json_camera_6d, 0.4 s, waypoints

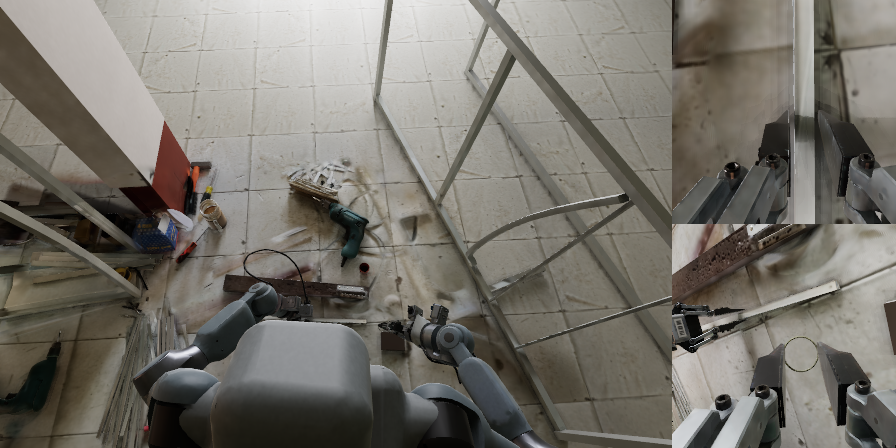R 154 337 1226, -55 10 83, 77 46 45, 23. L -97 357 1402, 45 41 79, -4 90 -44, 19. Camera 1428, 0 -44 -90
{"right": {"position": [0.154, 0.337, 1.226], "rotation": [0.343, -0.880, 0.328, 0.765, 0.464, 0.446], "gripper": 0.023}, "left": {"position": [-0.097, 0.357, 1.402], "rotation": [0.891, -0.168, -0.422, -0.039, 0.898, -0.439], "gripper": 0.019}}

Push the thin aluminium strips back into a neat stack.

{"right": {"position": [0.154, 0.337, 1.226], "rotation": [0.343, -0.881, 0.328, 0.765, 0.464, 0.446], "gripper": 0.021}, "left": {"position": [-0.097, 0.358, 1.405], "rotation": [0.888, -0.159, -0.432, -0.054, 0.896, -0.440], "gripper": 0.018}}
